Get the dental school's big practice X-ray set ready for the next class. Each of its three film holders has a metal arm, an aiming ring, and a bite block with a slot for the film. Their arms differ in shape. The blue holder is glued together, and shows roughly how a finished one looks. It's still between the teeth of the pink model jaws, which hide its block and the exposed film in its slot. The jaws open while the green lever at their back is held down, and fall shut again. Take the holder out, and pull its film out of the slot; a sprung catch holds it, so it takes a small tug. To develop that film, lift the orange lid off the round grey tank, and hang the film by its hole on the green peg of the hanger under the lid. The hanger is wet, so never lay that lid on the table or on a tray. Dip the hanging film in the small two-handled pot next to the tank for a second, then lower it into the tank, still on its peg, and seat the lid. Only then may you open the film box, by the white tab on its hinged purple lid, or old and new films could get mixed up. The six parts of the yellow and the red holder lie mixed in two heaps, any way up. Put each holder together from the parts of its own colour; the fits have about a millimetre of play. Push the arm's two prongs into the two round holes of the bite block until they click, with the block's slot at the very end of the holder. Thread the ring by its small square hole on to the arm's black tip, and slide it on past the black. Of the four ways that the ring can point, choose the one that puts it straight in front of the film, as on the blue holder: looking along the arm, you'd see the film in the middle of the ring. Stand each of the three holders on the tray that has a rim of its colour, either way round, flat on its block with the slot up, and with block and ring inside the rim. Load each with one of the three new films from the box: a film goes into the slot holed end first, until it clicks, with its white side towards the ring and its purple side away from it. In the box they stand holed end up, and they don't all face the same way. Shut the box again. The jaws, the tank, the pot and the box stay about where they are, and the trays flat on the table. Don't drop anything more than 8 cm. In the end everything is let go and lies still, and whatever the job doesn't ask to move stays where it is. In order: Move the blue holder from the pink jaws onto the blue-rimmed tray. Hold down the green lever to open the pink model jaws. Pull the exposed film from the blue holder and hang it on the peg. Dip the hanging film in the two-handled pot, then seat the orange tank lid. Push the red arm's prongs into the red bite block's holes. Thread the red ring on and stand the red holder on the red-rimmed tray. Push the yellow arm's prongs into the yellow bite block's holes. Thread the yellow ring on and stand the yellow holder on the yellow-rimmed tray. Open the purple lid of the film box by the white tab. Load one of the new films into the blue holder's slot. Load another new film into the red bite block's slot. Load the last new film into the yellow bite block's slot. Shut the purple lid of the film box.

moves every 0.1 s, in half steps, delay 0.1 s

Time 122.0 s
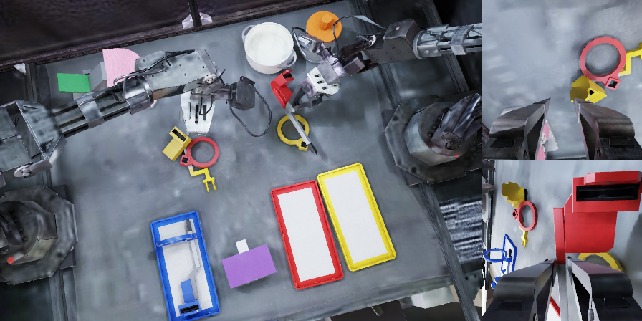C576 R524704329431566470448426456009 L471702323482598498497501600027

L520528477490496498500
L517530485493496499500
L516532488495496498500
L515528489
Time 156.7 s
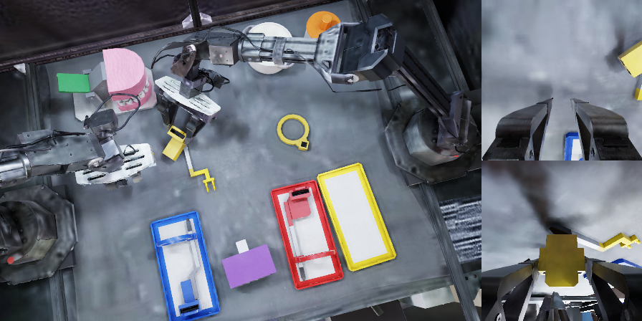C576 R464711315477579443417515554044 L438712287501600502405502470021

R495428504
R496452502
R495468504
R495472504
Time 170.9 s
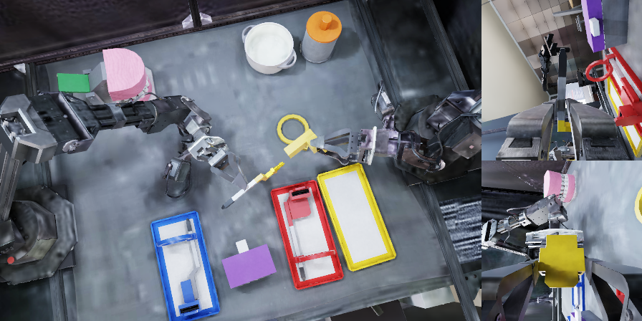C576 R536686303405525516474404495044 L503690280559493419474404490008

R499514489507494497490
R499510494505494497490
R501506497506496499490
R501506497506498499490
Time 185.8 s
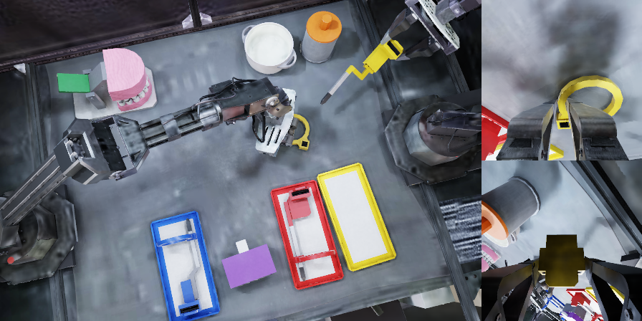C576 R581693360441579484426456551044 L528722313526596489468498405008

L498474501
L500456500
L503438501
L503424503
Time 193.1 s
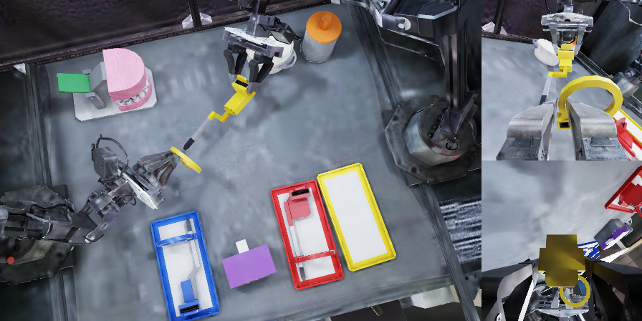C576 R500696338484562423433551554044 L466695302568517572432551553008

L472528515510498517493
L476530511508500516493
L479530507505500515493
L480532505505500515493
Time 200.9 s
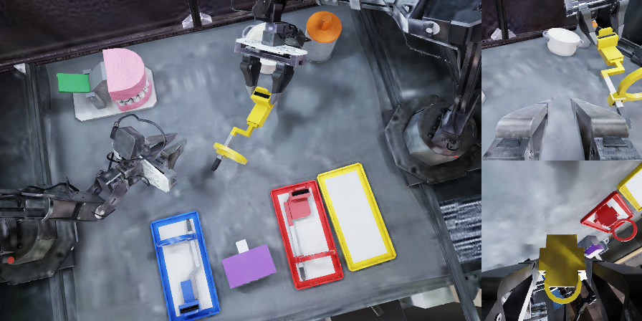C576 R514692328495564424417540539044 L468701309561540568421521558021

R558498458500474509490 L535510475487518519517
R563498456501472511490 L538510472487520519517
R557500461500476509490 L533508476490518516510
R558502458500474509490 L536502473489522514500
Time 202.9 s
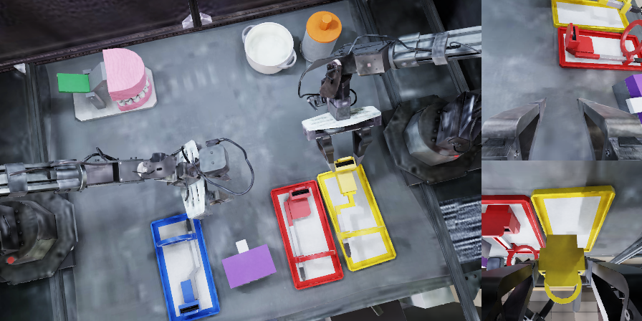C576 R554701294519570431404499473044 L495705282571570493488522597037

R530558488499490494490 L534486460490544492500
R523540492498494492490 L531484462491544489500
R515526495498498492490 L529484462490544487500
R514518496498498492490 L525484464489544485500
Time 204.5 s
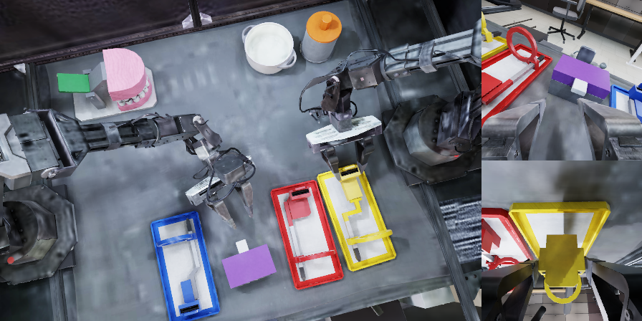C576 R558708293523569432405502469044 L501708265545531416582524552037

L487492491478528462500
L488494488478524462500
L491492486481518464500
L495490489485512472500
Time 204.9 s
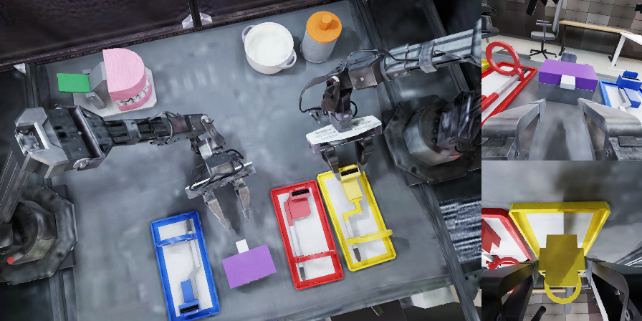C576 R558708293523569432405502469044 L498710263536513407592511537037

L499486489489508481500
L503484488492506484500
L505484482493504485500
L505484478493504485500
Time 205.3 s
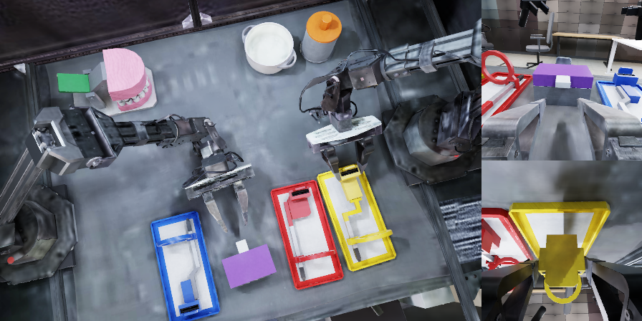C576 R558708293523569432405502469044 L498711262534506406594505534037

L506482480494504487500
L503484483496504491500
L504482489497504495500
L504482494497502495500
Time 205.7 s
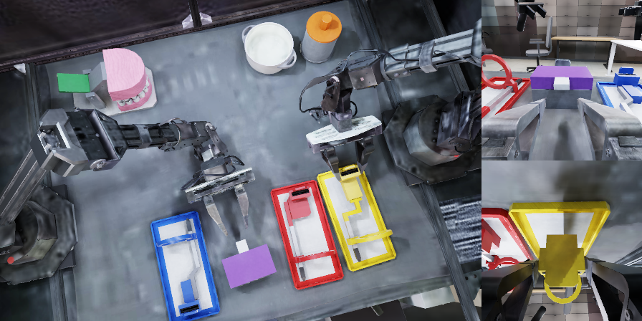C576 R558708293523569432405502469044 L498711260533504406594502534037

L503480492497502495500
L501480493497502495500
L501484493
L503488497
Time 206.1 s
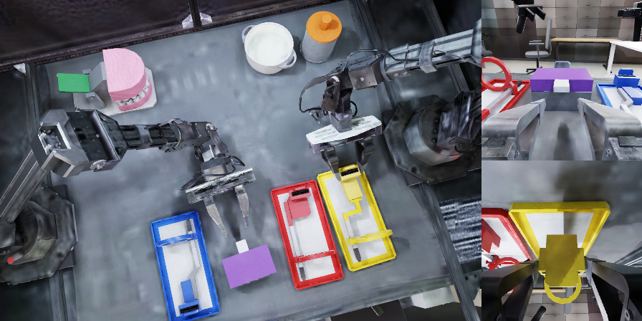C576 R558708293523569432405502469044 L499710259533503406594502533037

L502488499
L503490501
L503492501
hold
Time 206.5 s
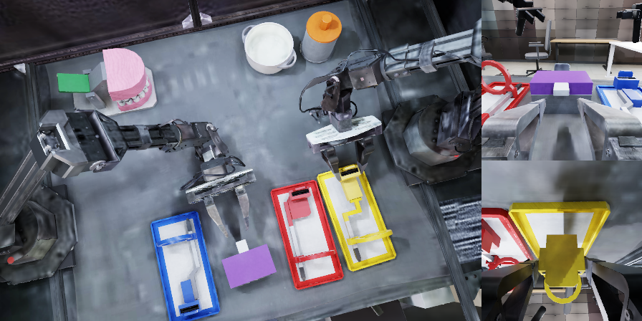C576 R558708293523569432405502469044 L499709259533502405595501533037

hold
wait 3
R500514500 L504502485
R500526500 L510502473
R502532499 L513502466
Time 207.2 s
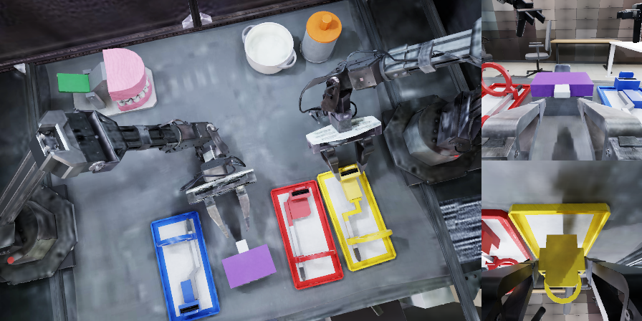C576 R558710293524569432405502469044 L500709258533502406595500533037

R501530497 L510504465
R499526498 L506506471
R499522498 L503506477
R499512498 L498506486
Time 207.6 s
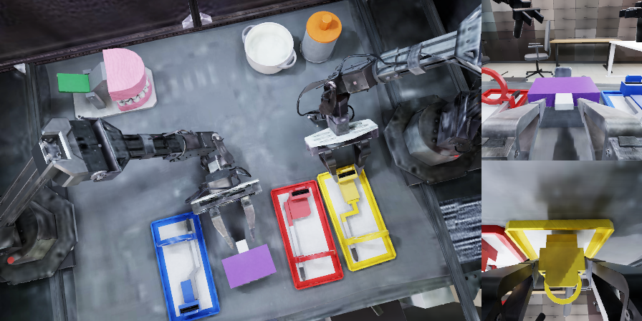C576 R558715293523569432405502469044 L502709252532502405595499532037

R502506499 L497506493
L495508498
L496506500
L496506500
L495508498
R500500500498500501514 L496506500497500503463
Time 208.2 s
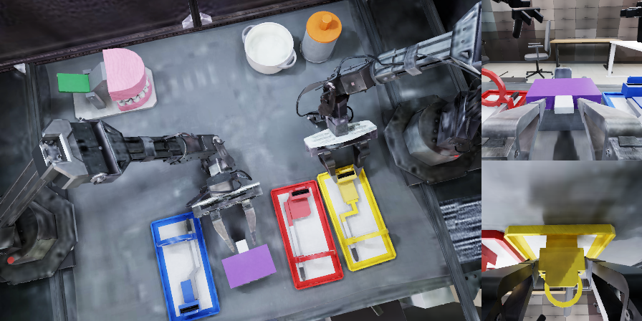C576 R558715293523569432405502469044 L502709252532502405595499532037

R502500499500500500513 L496504500497500503463
R502502499500500500512 L498504501499500503476
L497504499499500503479
L497502499499500503479
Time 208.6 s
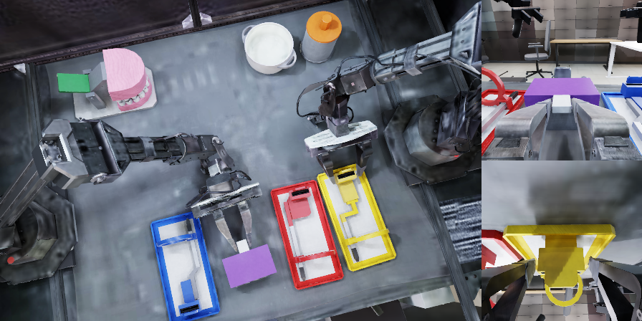C576 R558715292523569432405502469056 L502709252532502405595500532022

L498502501499500503479
hold
L499498498503500503490
L498496496509500505490
L501490497519500509490
L502486495529500511490
L503480492537500514490
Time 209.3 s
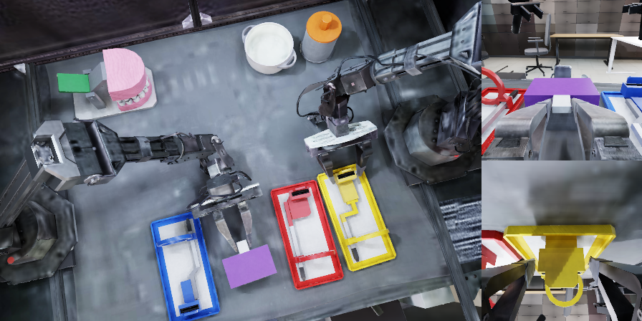C576 R558716292523569432405502469056 L502707251532512406594501533021

L502478490542500516490
L504478489544500515490
L505478487544500515490
L507480486544500515490
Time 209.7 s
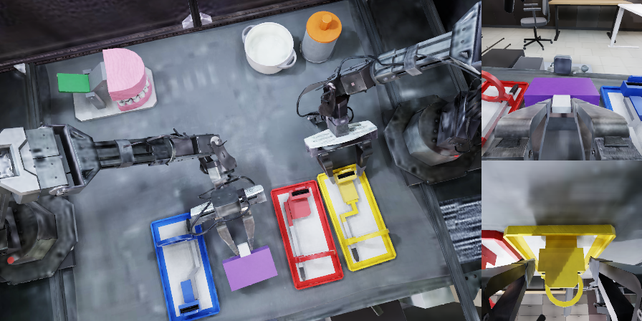C576 R558716292523569432405502469056 L503703249530537412594501533021

L506480484546502514490
L510480482546502514490
L510482480548502513490
L512484479548504513490
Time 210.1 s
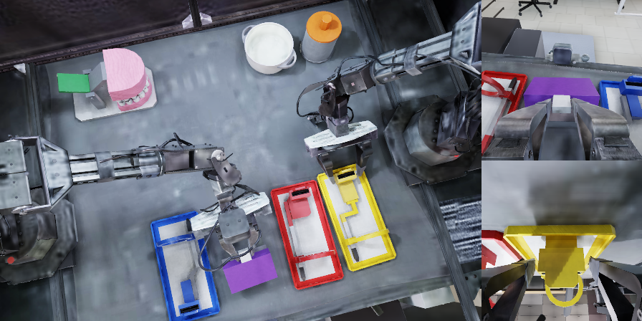C576 R558716292523569432405502469056 L503700247526561425594503535021

L511484477547504511490
L513486476547504511490
L513490476547504511490
L514492474547506511490
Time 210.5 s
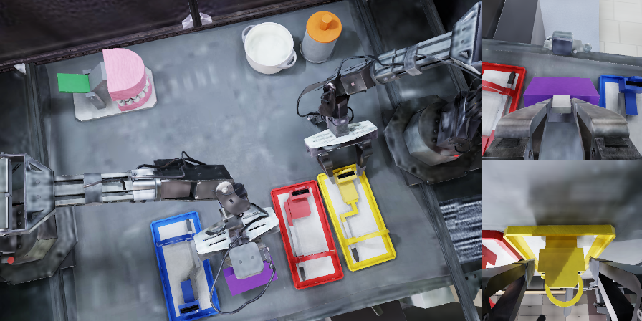C576 R558716292523569432405502469056 L504697243519581444593503536021

L516492473547506511490
L516496473547506511490
L516498473545506512490
L517500475545506512490
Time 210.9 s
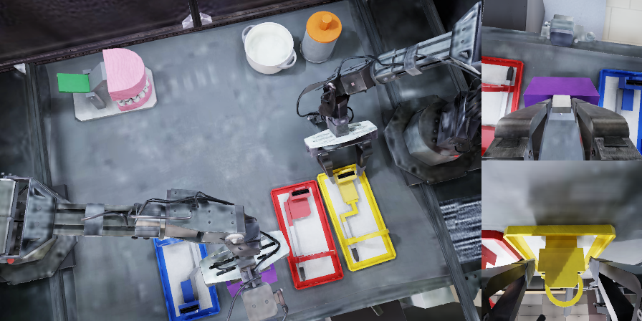C576 R558716292523569432405502469056 L505696240511593465593502536021

L519502474546506514490
L517506475543504513490
L517506479538504511490
L515506484530504508490
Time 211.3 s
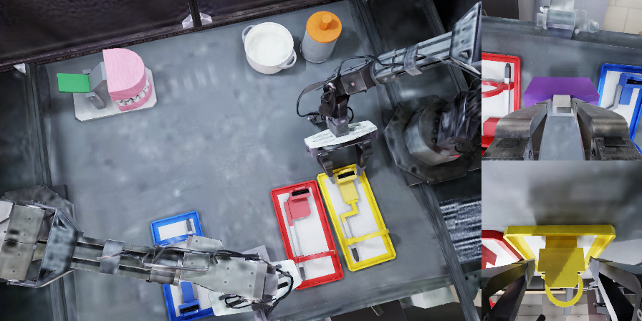C576 R558716292523569432405502469056 L506696235501600492594502535021

L513508485528502507490
L514508487525502506490
L515508489522502505490
L514508491520502504490
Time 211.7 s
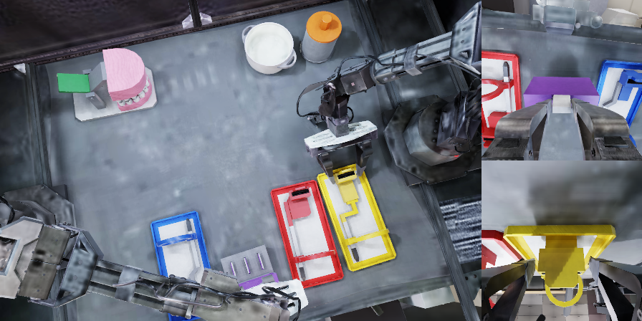C576 R558716292523569432405502469056 L507696232496600507594502534021

L512508492517500503490
L512506497510500502490
L511504499
L511504499
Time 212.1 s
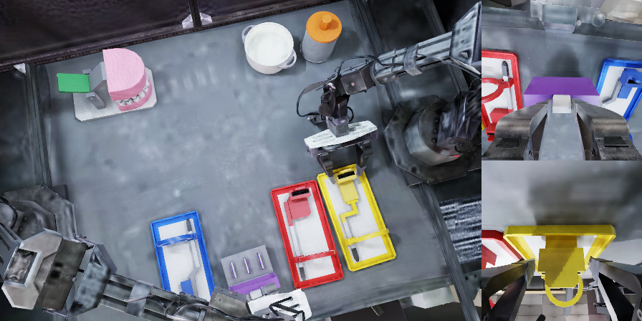C576 R558716292523569432405502469056 L508697231493599514594502534021

L511504499
L511504499
L508502498
L507502501500500496515
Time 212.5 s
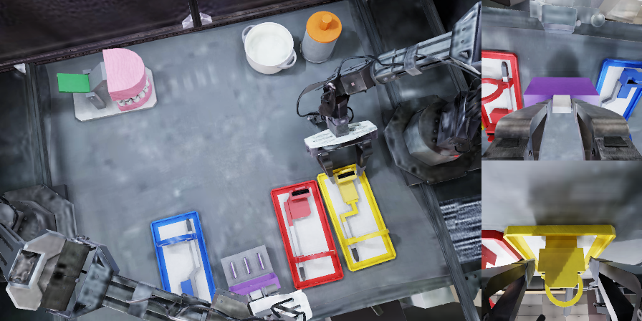C576 R558716292523569432405502469056 L508697231493599514594502534021

L505502502499500498515
L505502502499500498513
L502496504
L502494504
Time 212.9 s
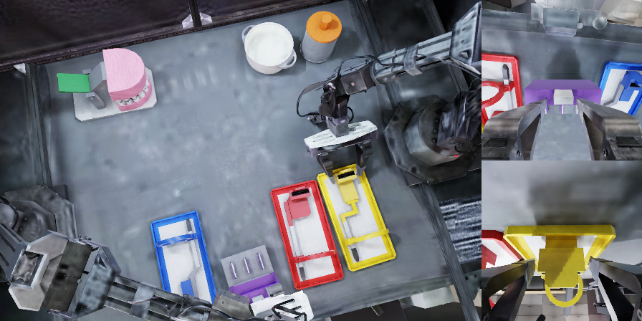C576 R558716292523569432405502469056 L508698231493599514594502534035

L502494504
L501494502
L501494502
L501494502
L500494500
L500496500
L500496500
L500496500
L500496500
L500496500
L500496500
hold
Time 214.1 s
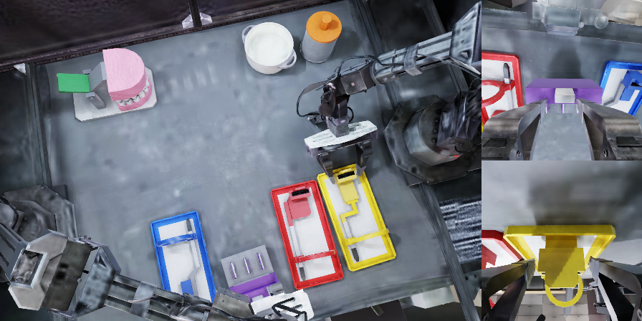C576 R558716292523569432405502469056 L509697231493599514594501534035

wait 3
R496482515 L499486498
R491466533 L500470496
R470446536 L506460493
R455436532503502503500 L505460491
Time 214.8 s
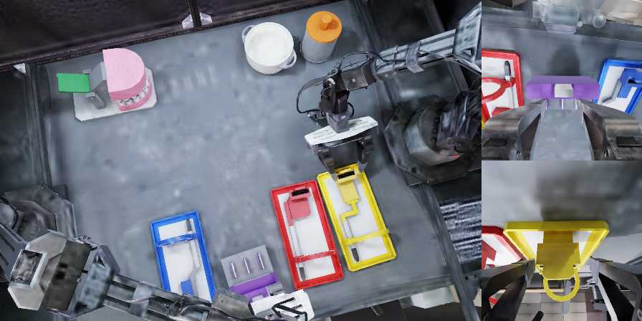C576 R557711296524569431405503469056 L508693231493599514594501535035

R461446520504500505500 L504476489
R454454497507500506466 L502494490
R444458475507500506466 L503508492
R435454459508498507478 L501514493
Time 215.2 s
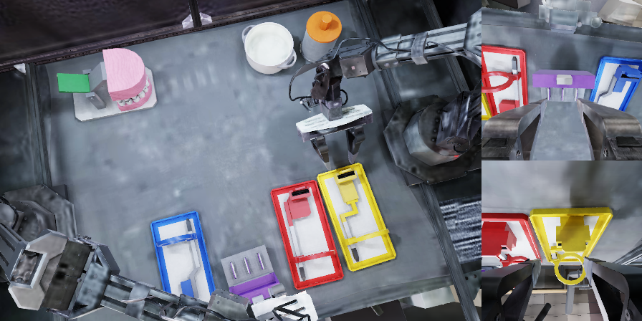C576 R550703296523571433405503470026 L509688231494599513593500536035

R454466468505496506500 L503516492
R451470465505498506500 L503516492
R443472458507500506500 L503516492
R436470446507498506500 L501512493
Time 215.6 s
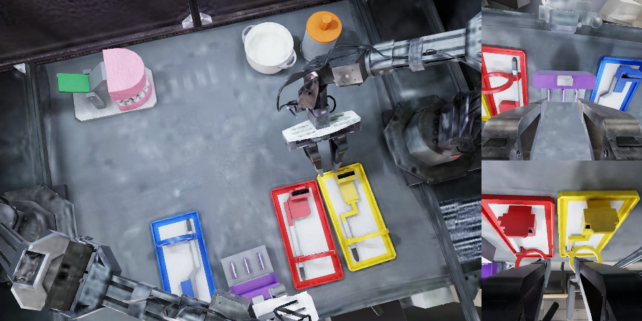C576 R542698290522574436405502469022 L509689231494599514594501535035

R455480459 L500506496
R452484458504498505500 L500502496
R442482454504502505500 L500502496
R434480442507500506500
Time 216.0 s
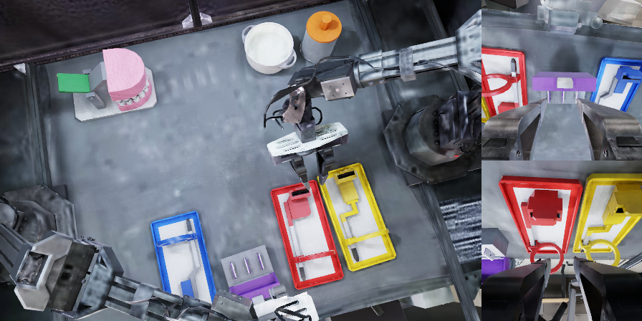C576 R534695283522576439405503468022 L509690230493599514594501535035

R454484457504498505500
R453488456504498505500
R444488451504500505500
R435486440507500506500
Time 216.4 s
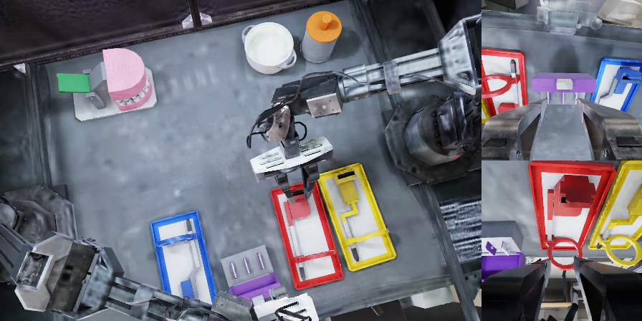C576 R526694275522578441405503468022 L509690230493599514594501535035

R455488455505498506500
R452490454505498506500
R444492451505500506500
R436492442505500506500
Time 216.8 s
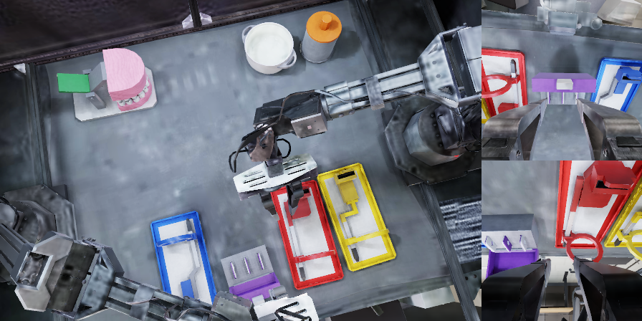C576 R518693267522580444405503468022 L509690230493599514594501535035

R435494435506498508500
R434496433508498507500
R443498443507498506500
R443502443505498506500
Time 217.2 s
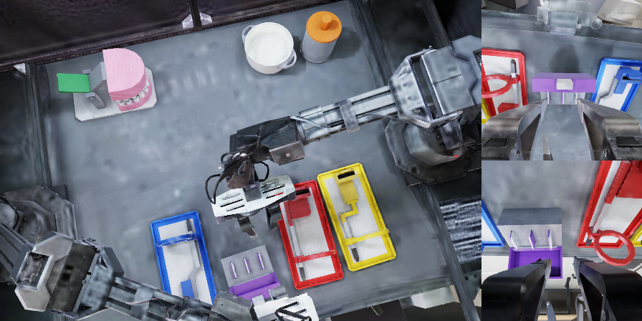C576 R508695257521583448406503467022 L509690230493599514594501535035

R442506445505500506500
R450502455503500507500
R460504461503498507500
R463506468503500507500
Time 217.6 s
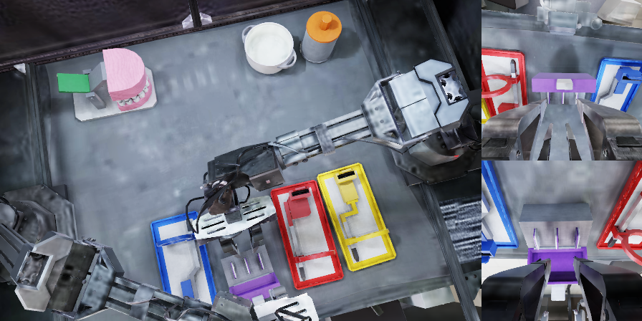C576 R500698250521585451406503466022 L509690230493599514594501535035

R468508473503500505500
R473502475501500506500
R481494482501500506500
R485494487501500506500
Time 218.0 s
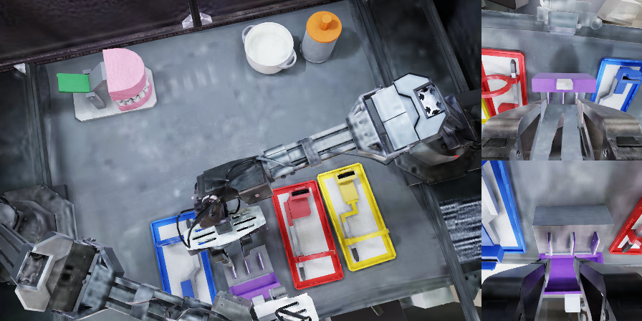C576 R497702246521586453406504466022 L509690230493599514594501535035

R486496489499500507500
R488498488
R486498489498502505500
R487498486
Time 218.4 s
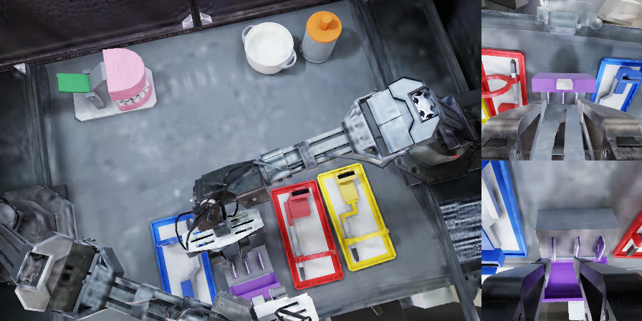C576 R496704246521586453406504466022 L509690230493599514594501535035

R487496486499500507500
R490490487499498507500
R491484489499500507500
R491482491498500505500
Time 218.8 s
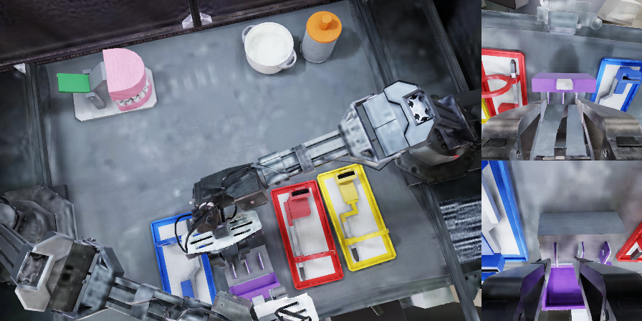C576 R496706245520586453406504466022 L509690230493599514594501535035

R490480493498500505500
R490480493498500505500
R490482493498500505500
R493484494
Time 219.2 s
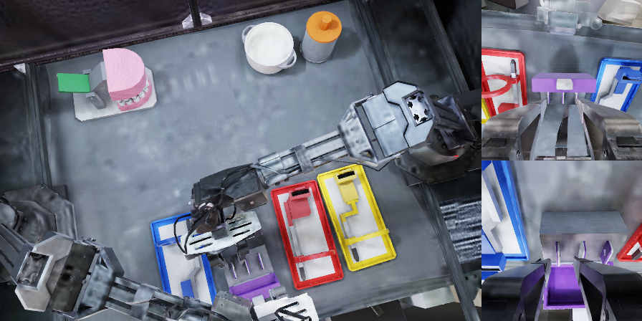C576 R495706245520586453406503466022 L509690230493599514594501535035

R496488495
R498490496
R499490498
R500492500
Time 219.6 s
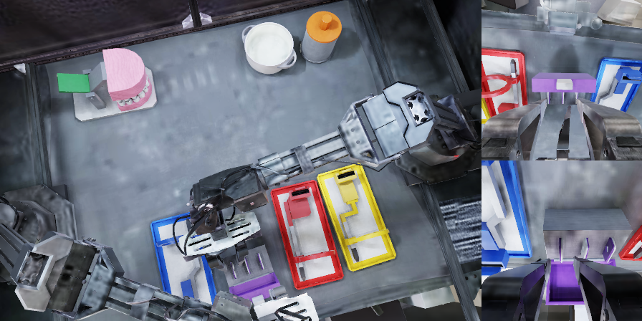C576 R494705244519586453406502466022 L509690230493599514594501535035

R500494500
R500494500
R500494500
R500494500
R500496500
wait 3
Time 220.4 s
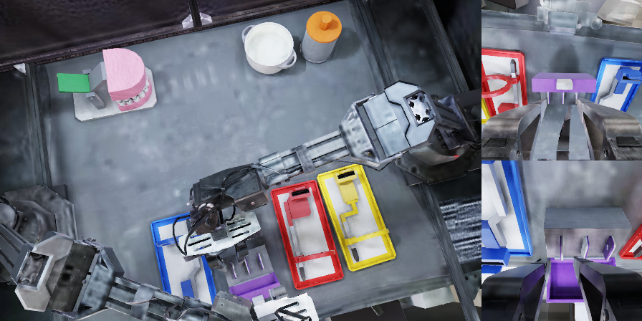C576 R494704244519586453406502466022 L509690230493599514594501535035

R501512493
R503524488
R506530484
R510538484
R511540491
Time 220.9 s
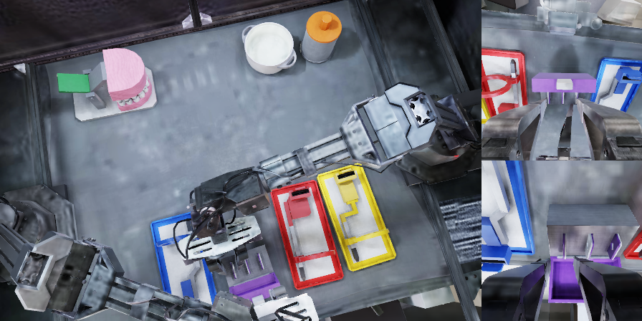C576 R494705242517586452406499466022 L509690230493599514594501535035

R510540493
R510538498
R509536500
R508532503
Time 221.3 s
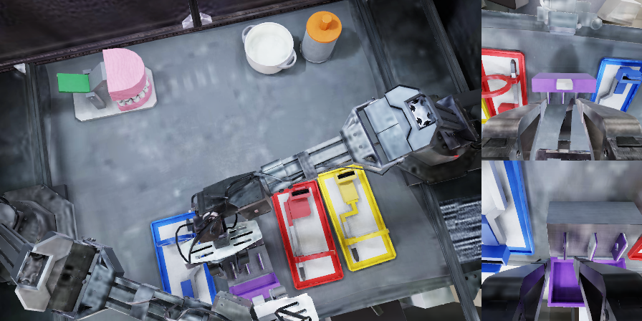C576 R495706241516586452406499467022 L509690230493599514594501535035

R508530503
R508530503
R508530503
R508524503503498497478
R505514502501498497478
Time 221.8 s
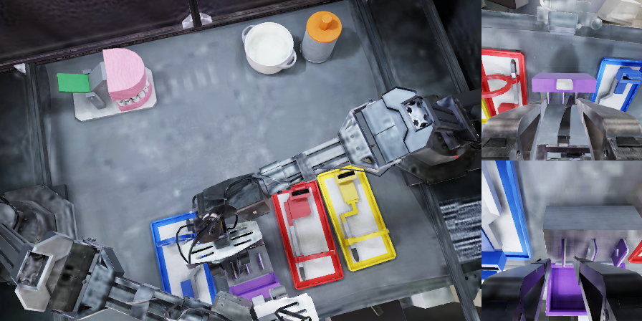C576 R495709241518586452406501466010 L509690230493599514594501535035

R502506499500500500490
R503506501
R503506501
R501504502
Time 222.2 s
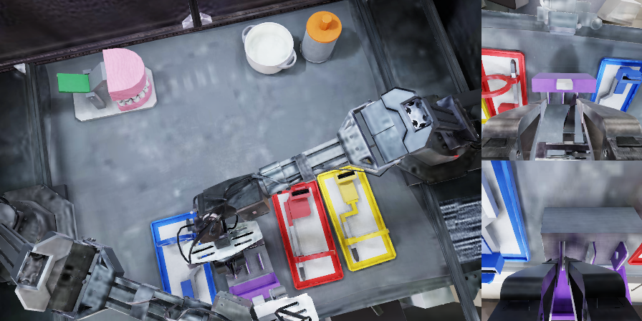C576 R495710241518586452406501466003 L509690230493599514594501535035

R502498499
R500492500
R499486498
R499480498
R495476498
R494474496
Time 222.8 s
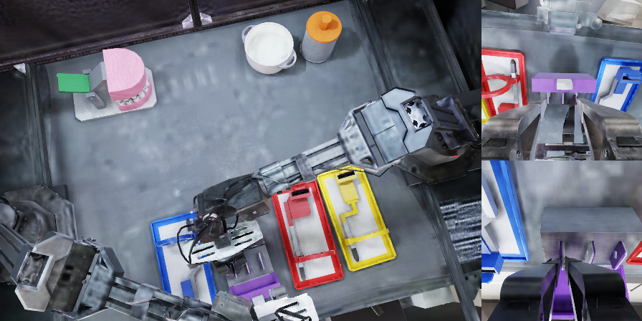C576 R496709241519586453406502466003 L509690230493599514594501535035

R494470496
R493470494
R493468494
R491468495
